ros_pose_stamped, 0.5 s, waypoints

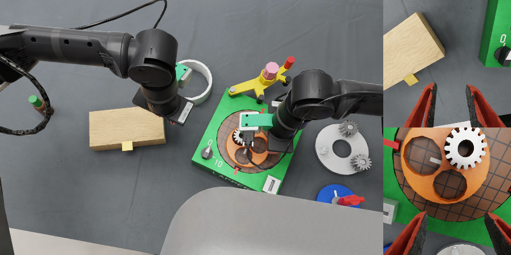R 382 -84 114, 0 5 -100, 100 3 0, 56. L 373 159 178, -1 -1 -100, -31 -95 1, 27. Camera 160 73 787, 31 4 -95, 13 -99 0
right_pose: {position: {x: 0.3818, y: -0.0845, z: 0.1136}, orientation: {x: -0.696, y: -0.718, z: -0.018, w: 0.016}}
right_gripper: {position: 0.0563}
left_pose: {position: {x: 0.3732, y: 0.1586, z: 0.1779}, orientation: {x: 0.988, y: -0.157, z: -0.003, w: 0.004}}
left_gripper: {position: 0.0273}

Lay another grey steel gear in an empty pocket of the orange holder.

right_pose: {position: {x: 0.3757, y: -0.3062, z: 0.0972}, orientation: {x: -0.702, y: -0.709, z: -0.053, w: 0.047}}
right_gripper: {position: 0.0572}
left_pose: {position: {x: 0.3733, y: 0.1586, z: 0.1778}, orientation: {x: 0.988, y: -0.157, z: -0.003, w: 0.004}}
left_gripper: {position: 0.0275}
